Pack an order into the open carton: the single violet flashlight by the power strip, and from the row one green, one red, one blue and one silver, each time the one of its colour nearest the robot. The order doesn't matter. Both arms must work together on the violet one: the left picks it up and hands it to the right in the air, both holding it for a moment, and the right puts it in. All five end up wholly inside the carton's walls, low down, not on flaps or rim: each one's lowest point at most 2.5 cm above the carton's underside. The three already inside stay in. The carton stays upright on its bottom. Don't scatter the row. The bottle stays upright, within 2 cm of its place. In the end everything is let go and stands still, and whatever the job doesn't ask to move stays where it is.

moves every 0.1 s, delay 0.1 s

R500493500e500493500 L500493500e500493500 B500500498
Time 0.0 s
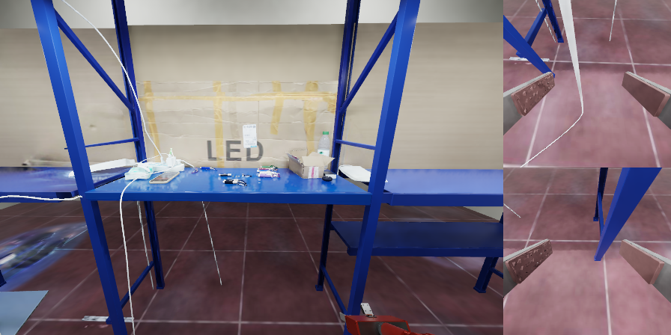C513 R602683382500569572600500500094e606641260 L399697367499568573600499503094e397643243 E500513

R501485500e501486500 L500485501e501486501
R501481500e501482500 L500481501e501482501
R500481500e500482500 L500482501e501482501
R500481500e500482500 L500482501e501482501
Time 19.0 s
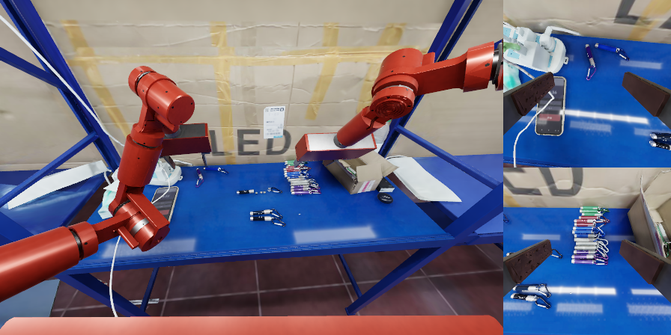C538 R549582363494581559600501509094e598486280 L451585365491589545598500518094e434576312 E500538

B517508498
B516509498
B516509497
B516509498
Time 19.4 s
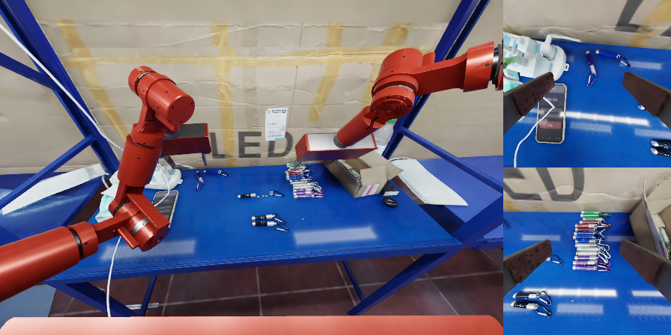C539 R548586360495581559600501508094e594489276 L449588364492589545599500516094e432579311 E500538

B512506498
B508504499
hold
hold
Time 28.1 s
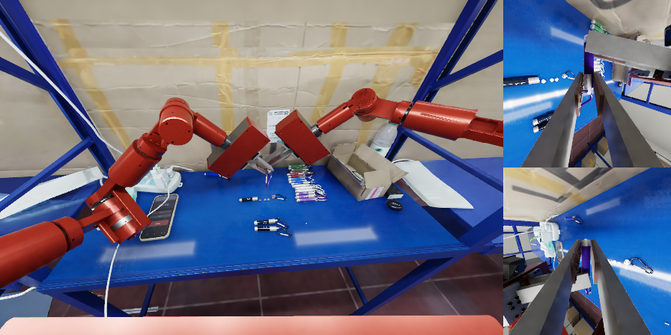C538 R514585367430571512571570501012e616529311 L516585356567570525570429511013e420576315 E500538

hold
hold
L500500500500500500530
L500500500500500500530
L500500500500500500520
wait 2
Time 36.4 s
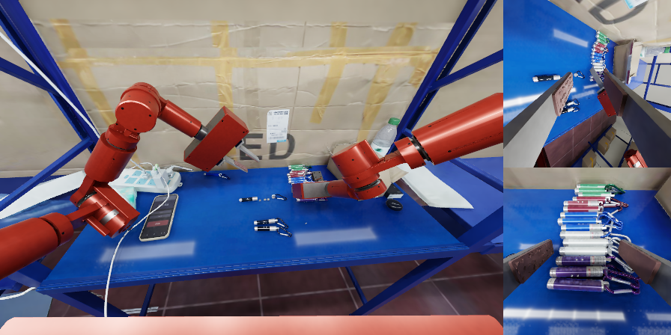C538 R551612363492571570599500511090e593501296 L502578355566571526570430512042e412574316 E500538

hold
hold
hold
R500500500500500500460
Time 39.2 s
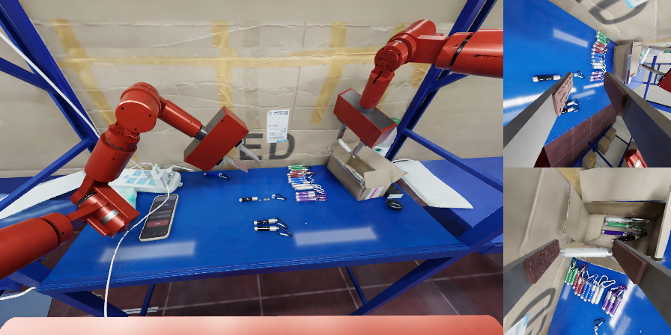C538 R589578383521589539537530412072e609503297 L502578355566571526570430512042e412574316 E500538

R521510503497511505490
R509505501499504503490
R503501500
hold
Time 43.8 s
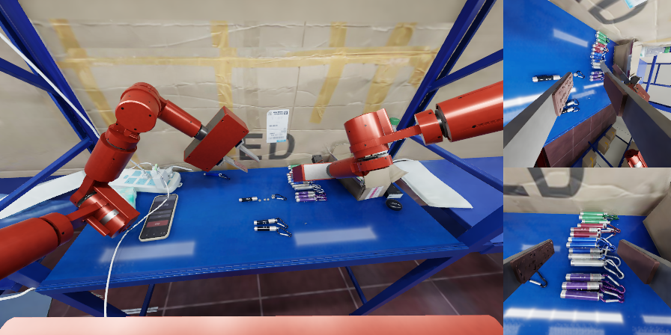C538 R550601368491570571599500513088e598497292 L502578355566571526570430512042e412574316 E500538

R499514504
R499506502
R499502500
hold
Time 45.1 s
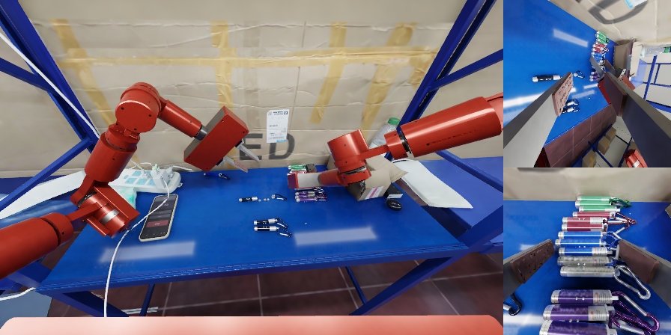C538 R549613373491571570599501512088e596506301 L502578355566571526570430512042e412574316 E500538

hold
hold
R500499500500500500460
R500500500500500500460
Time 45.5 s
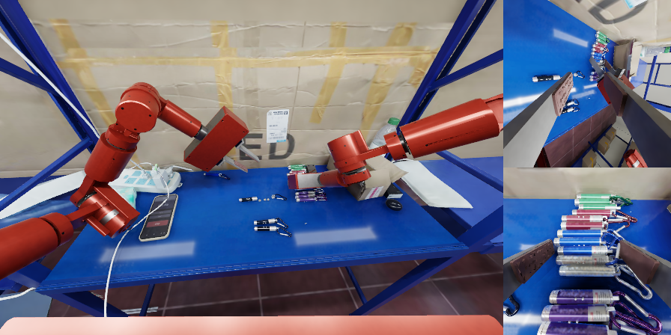C538 R549613373491571570599501512080e596506301 L502578355566571526570430512042e412574316 E500538

R500500500500500500460
R500500500500500500460
R500499500500500500460
R500500500500500500460
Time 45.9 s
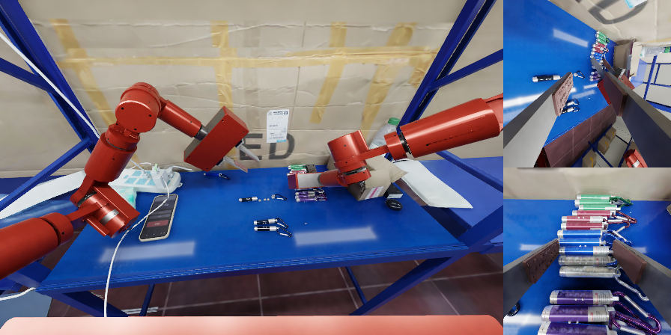C538 R549612373491571570599501512072e596506301 L502578355566571526570430512042e412574316 E500538

R500498500
R500496500
R500488500
R500480500
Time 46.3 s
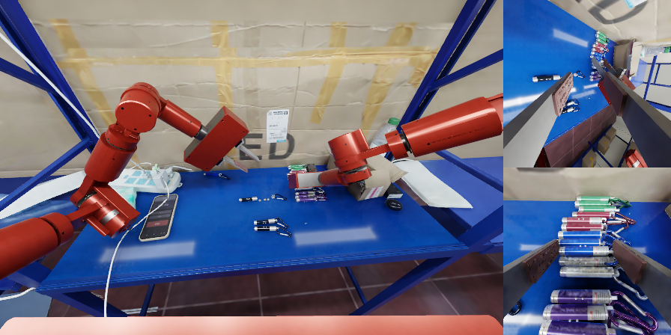C538 R549611373491571570599501512072e596505300 L502578355566571526570430512042e412574316 E500538

R500465502499506502490
R500452503498512505490
R501446504497519509490
R503445505495525511490
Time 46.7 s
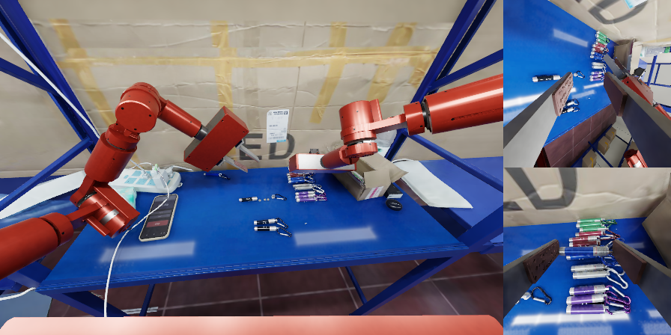C538 R549592374498572569600508495072e599498294 L502578355566571526570430512042e412574316 E500538

R513455506494527511490
R522466506494526511490
R535480507495526510490
R543489509495526511490
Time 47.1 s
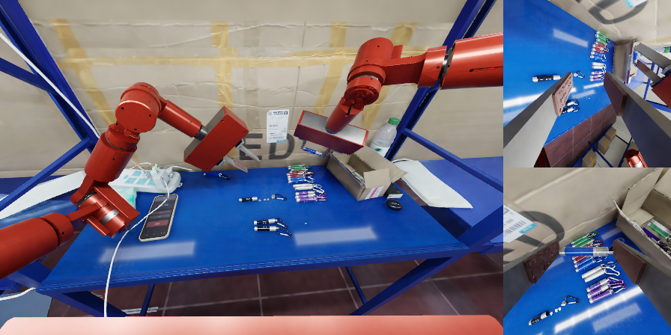C538 R557577377510578562590520461072e600496291 L502578355566571526570430512042e412574316 E500538

R548495509494526511490
R550498509494527511490
R553503509495527511490
R554507509495526511490
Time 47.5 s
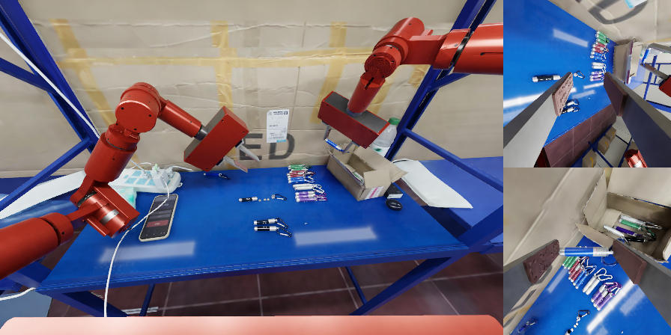C538 R577575381519585550563528428072e607499294 L502578355566571526570430512042e412574316 E500538

R554513507494525510490
R553517506494524509490
R538513504496517507490
R524509502498510504490
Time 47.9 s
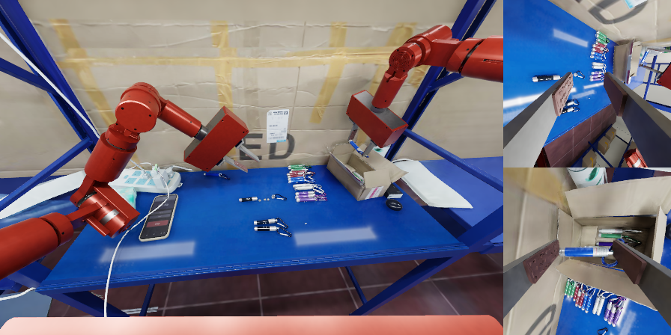C538 R599581384521591535530528409072e614505298 L502578355566571526570430512042e412574316 E500538

R511504501499504502490
R503501500
hold
hold
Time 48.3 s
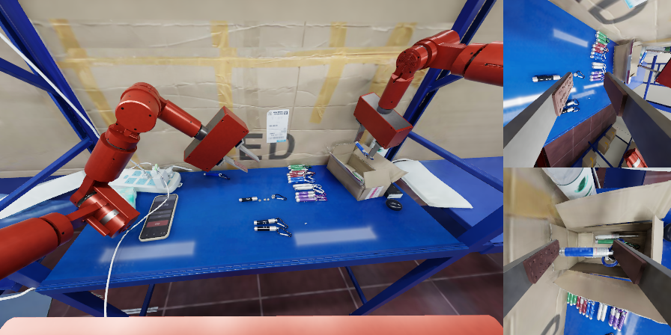C538 R603582385521592533523528407072e616508300 L502578355566571526570430512042e412574316 E500538

hold
R500505500
R500510500499500501490
R500520500496500501490
R501528500495500502490
R501532500494500502490
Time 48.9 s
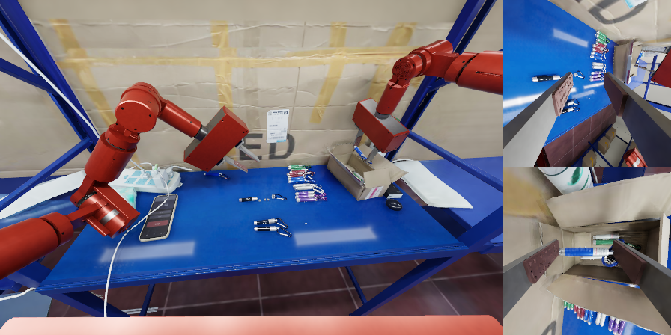C538 R604588385520593530523525406072e617511302 L502578355566571526570430512042e412574316 E500538

R500533500494500502490
R500533499495500502490
R500532499495499502490
R501523500496499502490
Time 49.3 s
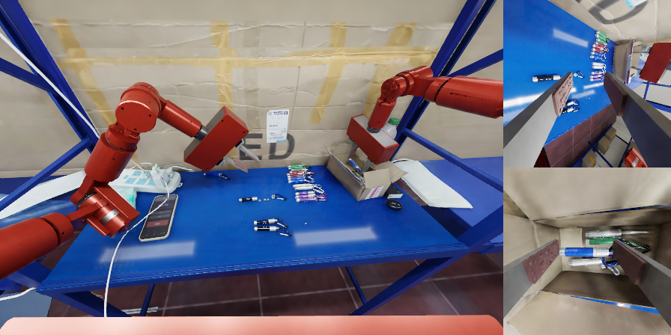C538 R604602384517596522523518404072e617518307 L502578355566571526570430512042e412574316 E500538

R500515500
R500506500499500500514
R500501500499500500512
R500499500500500500508
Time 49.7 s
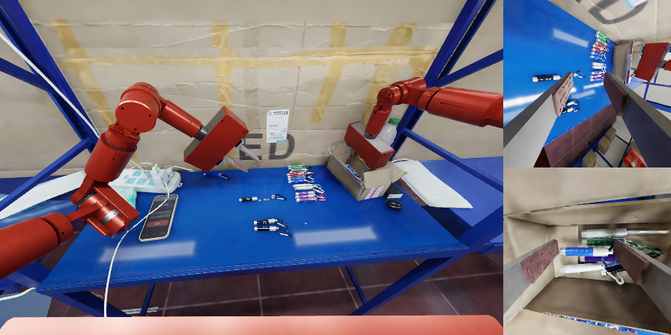C538 R605607385516597519523515404085e617522309 L502578355566571526570430512042e412574316 E500538

hold
hold
hold
hold
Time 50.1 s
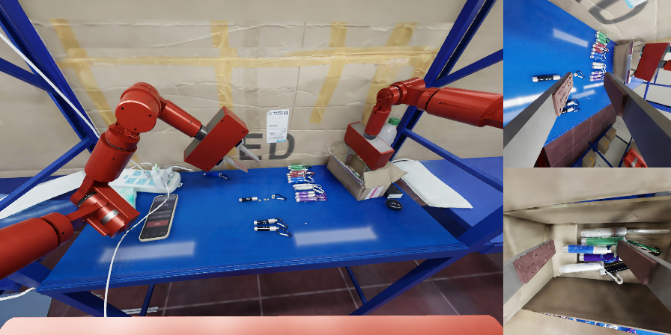C538 R604608384516597519523515404084e616522308 L502578355566571526570430512042e412574316 E500538

R500491500
R500482500502501499500
R500464501505501498500
R500448501507500498500
R497440501509498497500
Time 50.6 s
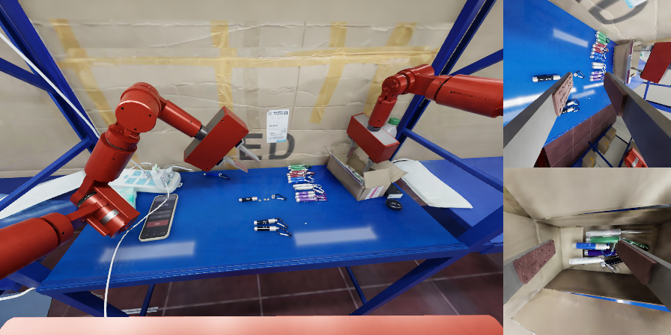C538 R604597385517596523523519405084e616516305 L502578355566571526570430512042e412574316 E500538

R493440500510495495500
R480459499509485492500
R468479498508477490500
R464493497506474489500
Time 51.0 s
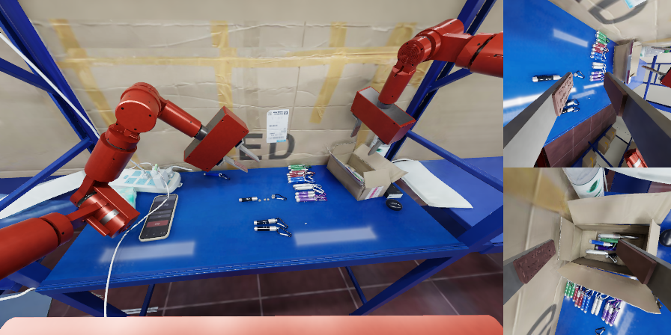C538 R596577384521589541544529415084e615504296 L502578355566571526570430512042e412574316 E500538

R465498498506473489500
R464501498506473489504
R464503497505474489500e491489491
R463504496506474489500e490490492
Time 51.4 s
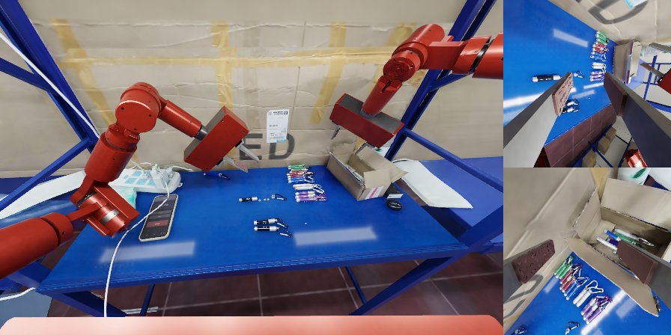C538 R580577383515582555578525442088e613499293 L502578355566571526570430512042e412574316 E500538

R463506496506473489500
R462511494506473489500
R460515492506474489500
R459524490505474489500
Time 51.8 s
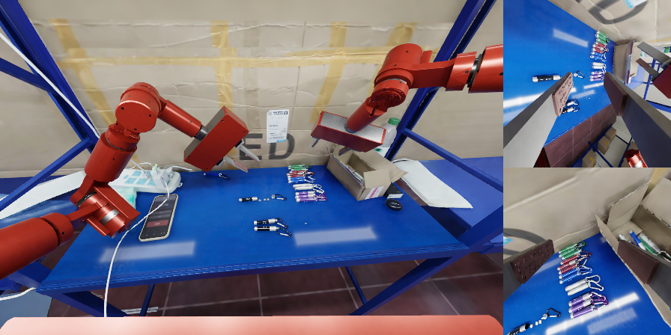C538 R566581381505575565595515474088e610497291 L502578355566571526570430512042e412574316 E500538

R459531488505474489500
R468537492504479492500
R476539498503485494500
R487536505501493497500e480514515
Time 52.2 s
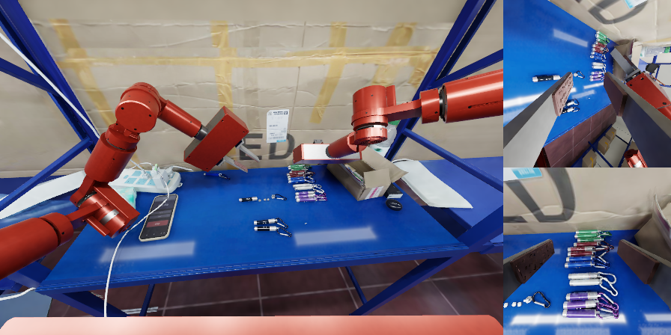C538 R551594377492570571600502508088e602499294 L502578355566571526570430512042e412574316 E500538

R494531508
R499521507
R500514504
R500507502
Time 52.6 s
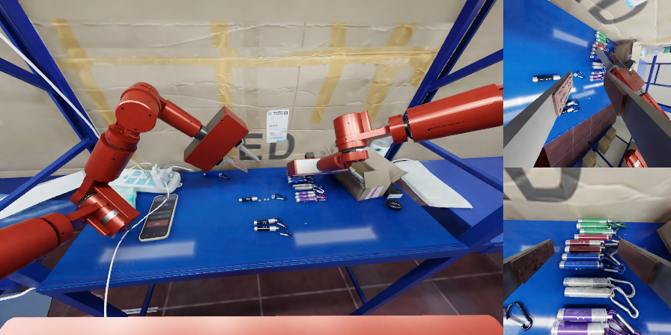C538 R548605380491570570599501512088e597504300 L502578355566571526570430512042e412574316 E500538

hold
hold
hold
R499502502
R498506503
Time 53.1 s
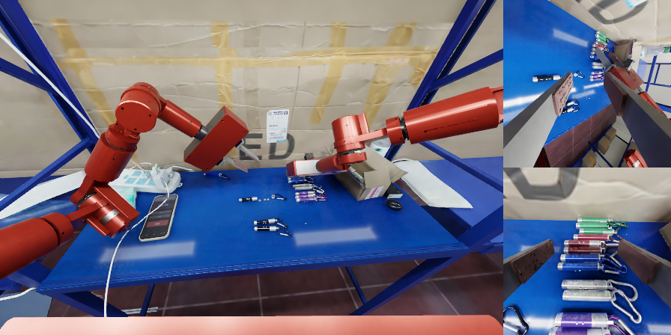C538 R548606381491570570599501512088e596505301 L502578355566571526570430512042e412574316 E500538

R498511505501500499500
R497514506
R498511504
R500507502e504509507
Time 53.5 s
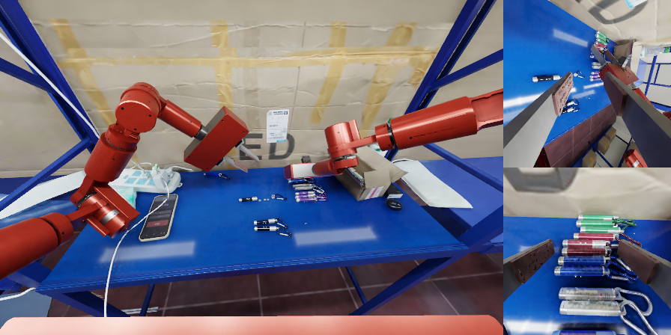C538 R547611383491570571599500512088e594508303 L502578355566571526570430512042e412574316 E500538

R500503501e505506505
hold
hold
hold
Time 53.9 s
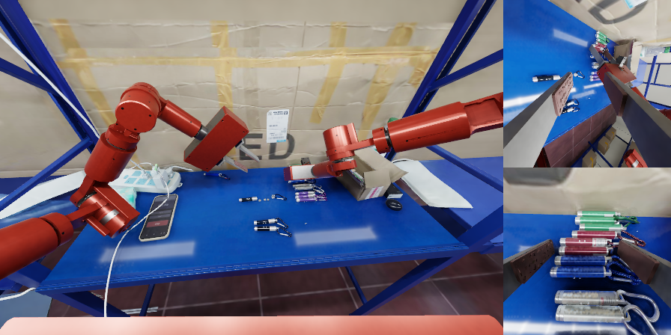C538 R547612383491570571599500512088e595510304 L502578355566571526570430512042e412574316 E500538

R500500500500501500460
R500500500500501500460
R500499500500500500460
R500500500500500500460
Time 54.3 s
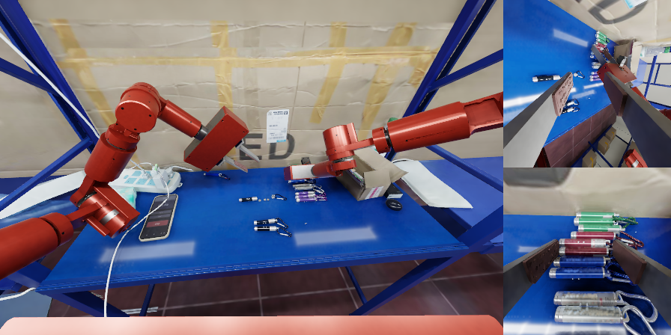C538 R547612383492570571599500512072e595510304 L502578355566571526570430512042e412574316 E500538

R500500500500500500460
R500500500500500500460
R500498500
R500496500
R500487500
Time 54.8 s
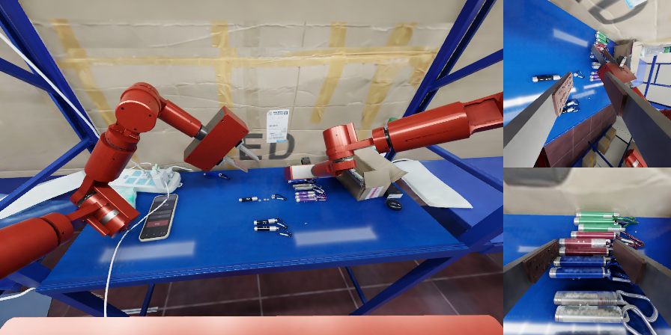C538 R547612383492570571599500512072e595510304 L502578355566571526570430512042e412574316 E500538

R500480500
R500464500498507503490
R501451499497513506490
R503445497496520509490
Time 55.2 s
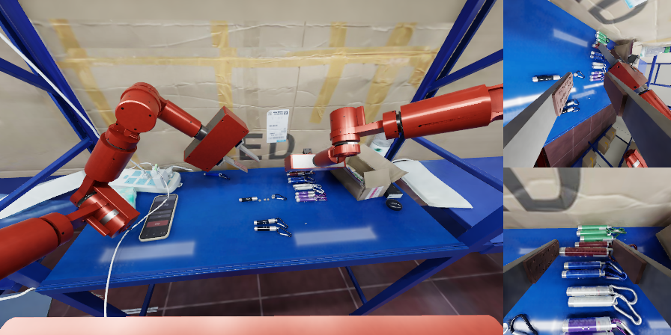C538 R547600383495571570600502505072e597505300 L502578355566571526570430512042e412574316 E500538

R505445497495525511490
R515456497495526511490
R526467498495526511490
R540481499494527511490
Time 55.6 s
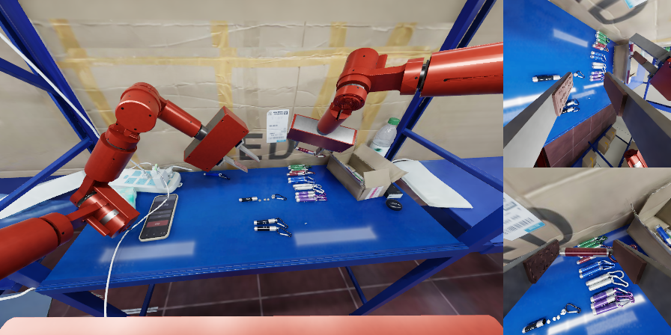C538 R552580382508576564593517469072e598499295 L502578355566571526570430512042e412574316 E500538

R551491500494527511490
R557496501495527511490
R558498502495527511490
R559503502494526511490
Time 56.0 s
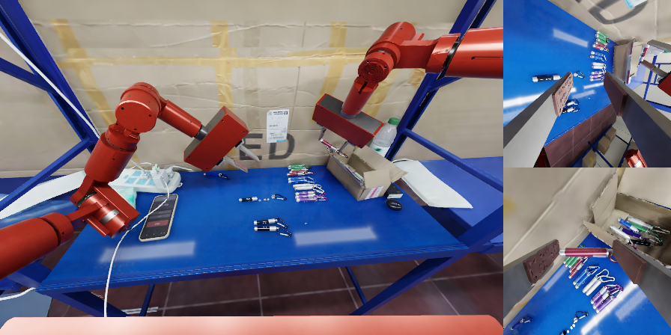C538 R574575382518583552569527433072e606499295 L502578355566571526570430512042e412574316 E500538

R560508502494526511490
R558513503495524511490
R555516503496522510490
R540513502497516506490
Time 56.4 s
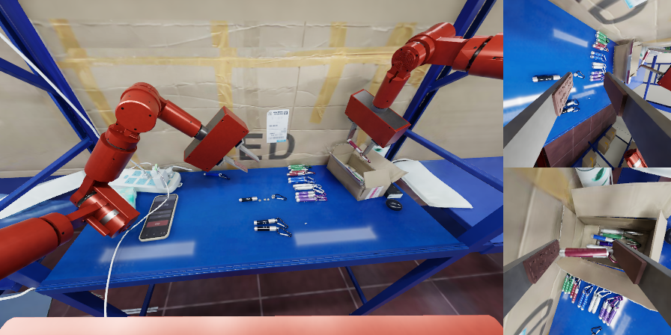C538 R599579384520590538536530411072e616504297 L502578355566571526570430512042e412574316 E500538

R525509501497510504490
R511504501498504502490
R504501500
hold
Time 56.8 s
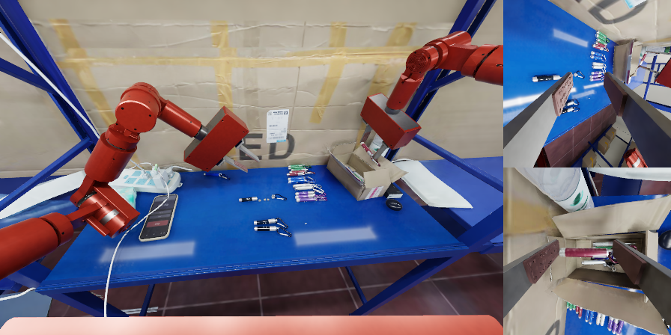C538 R609583385521592532522528407072e620508299 L502578355566571526570430512042e412574316 E500538

hold
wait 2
R500505501
R499509501499500501490
R499519501497500501490
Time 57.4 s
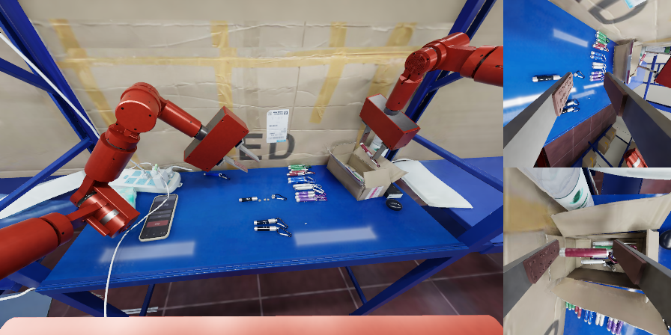C538 R609584384520592532522528406072e620509299 L502578355566571526570430512042e412574316 E500538

R500527501495500502490
R499532501494500502490
R499533501494500502490
R498532500494499502490
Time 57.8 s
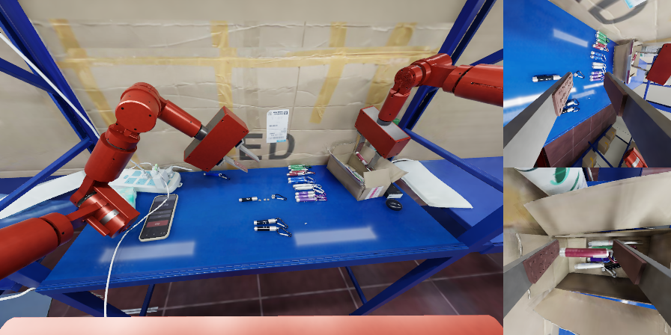C538 R609595385518595526522522405072e619515304 L502578355566571526570430512042e412574316 E500538

R499531500495499502490
R499522500496500501490
R500514501
R499506501499500500514
